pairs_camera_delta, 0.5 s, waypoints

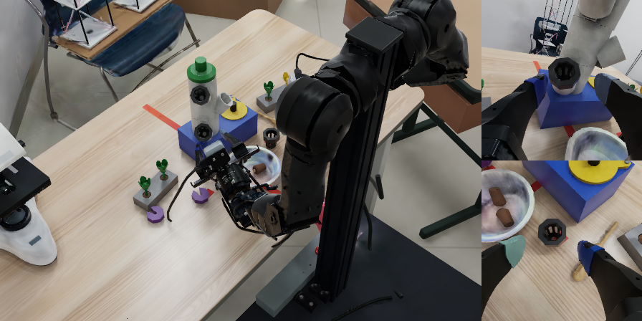R 104 -92 1489, -77 45 45, -5 -74 67, 58. L -69 -49 1391, -42 -75 51, 87 -49 0, 52. Camera 1126, 0 -67 -74

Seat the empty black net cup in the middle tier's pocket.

R: position x=-1 y=+0 z=+0 rotation rx=+0.1 ry=-0.3 rz=+0.0 grip=+1 | L: position x=+4 y=+9 z=-11 rotation rx=-0.3 ry=-0.3 rz=-0.2 grip=+1
